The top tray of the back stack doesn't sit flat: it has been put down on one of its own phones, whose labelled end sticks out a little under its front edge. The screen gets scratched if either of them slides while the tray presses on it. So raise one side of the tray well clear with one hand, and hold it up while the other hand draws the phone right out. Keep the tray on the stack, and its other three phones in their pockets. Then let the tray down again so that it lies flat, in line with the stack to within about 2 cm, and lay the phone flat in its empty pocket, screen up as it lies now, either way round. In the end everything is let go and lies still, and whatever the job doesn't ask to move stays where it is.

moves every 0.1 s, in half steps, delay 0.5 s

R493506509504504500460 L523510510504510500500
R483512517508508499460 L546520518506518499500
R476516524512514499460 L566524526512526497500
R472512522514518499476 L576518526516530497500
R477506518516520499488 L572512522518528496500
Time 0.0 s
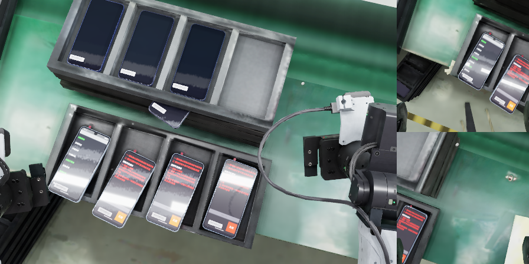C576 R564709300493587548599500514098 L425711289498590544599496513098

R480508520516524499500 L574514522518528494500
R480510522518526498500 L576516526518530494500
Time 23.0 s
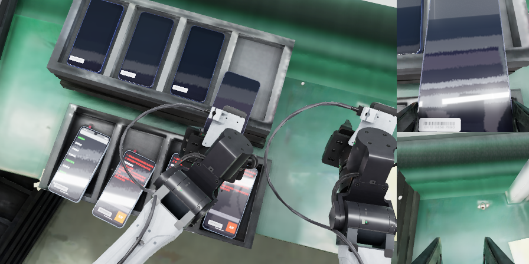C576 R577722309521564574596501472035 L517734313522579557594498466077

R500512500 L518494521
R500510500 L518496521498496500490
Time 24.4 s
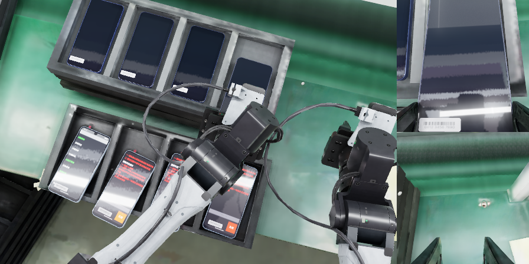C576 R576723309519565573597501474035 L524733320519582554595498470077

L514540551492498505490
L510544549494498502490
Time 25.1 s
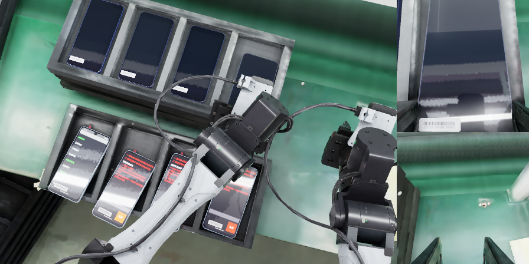C576 R576723309519565573597501474035 L528738325517584552595499470077

L491512515506502499490
L491516511512502497490
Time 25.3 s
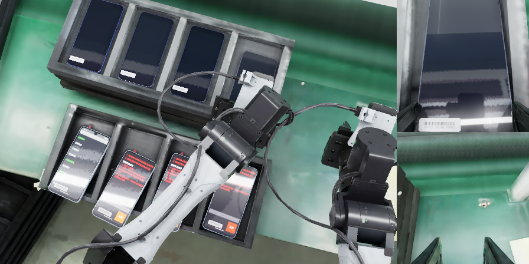C576 R576723309519565573597501474035 L529741327516585551596499471077

L484520503508502501490
L477518494506502503490
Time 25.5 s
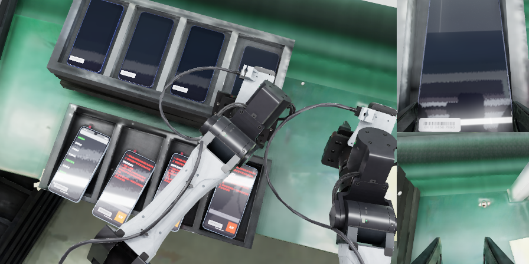C576 R576723309519565573597501474035 L530741330517584552596498472077

L477522494508502505490
L477524494507500507490
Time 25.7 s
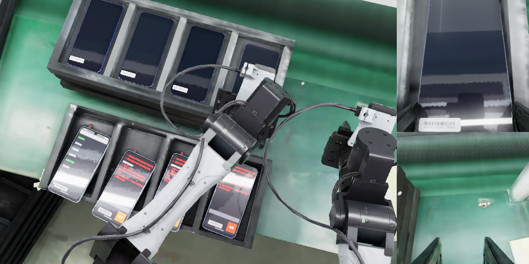C576 R576723309519565573597501474035 L531741332517583553596498472077

L478524496505500510490
L476528496505500510490
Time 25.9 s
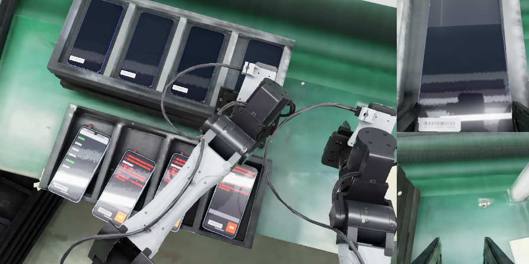C576 R576723309519565573597501474035 L532742333520580556596496471077

L476528498503500510490
L476526496501500512490
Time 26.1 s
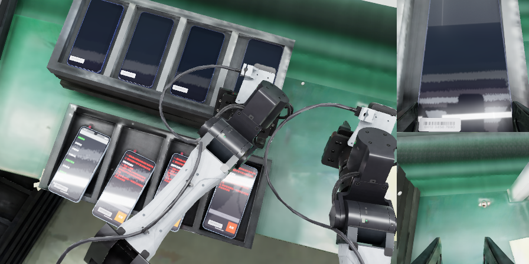C576 R576723309519565573597501474035 L532742333522579558596495471077

L476526496499500512490
L478526496499500512490
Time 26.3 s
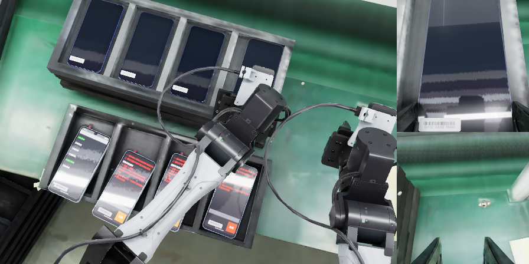C576 R576723309519565573597501474035 L532742333523577559596494471077

L476526496499500512490
L476526496499500512490
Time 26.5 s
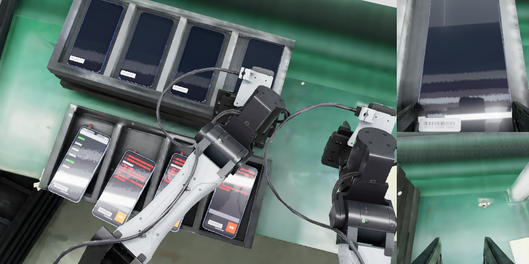C576 R576723309519565573597501474035 L532742333523576561595494471077

L480526496499500512490
L480526496497500512490
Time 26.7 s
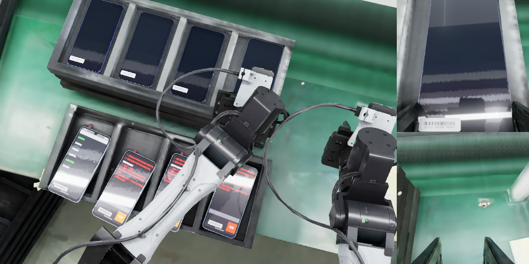C576 R576723309519565573597501474035 L532742333524576561595494471077

L482524496497500512490
L482524498495500510490
L484524497495500508490
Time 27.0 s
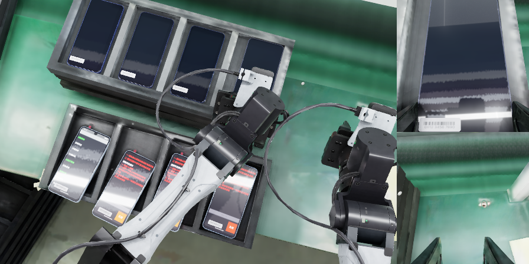C576 R576723309519565573597501474035 L532742333524575561595494471077

L486522499495498506490
L486522499495498506490
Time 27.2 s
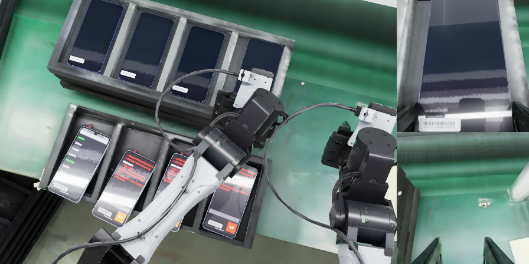C576 R576723309519565573597501474035 L532742333524575562595494471077

L488522499495498506490
L488522499495498506490
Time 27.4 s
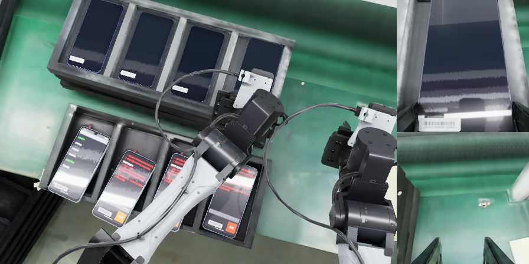C576 R576723309519565573597501474035 L532742333524574563595495470077

L488522499495498506490
L490520499494498504490
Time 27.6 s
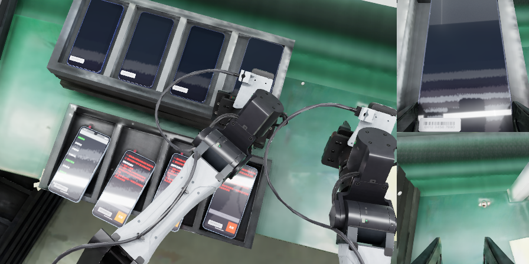C576 R576723309519565573597501474035 L531742333523574563595496470077

L490520501494498504490
L490522499494498504490
L490522501496498504490
L490522501494498504490
L490522501494498504490
L492522501494498504490
L490508499494498504490
L488494499492498505490
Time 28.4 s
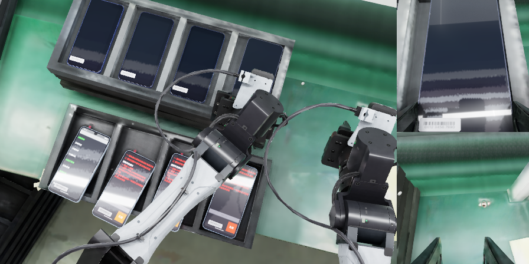C576 R576723309519565573597501474035 L531742333523574563595496470077

L492478503494498501490
L498462504496498496490
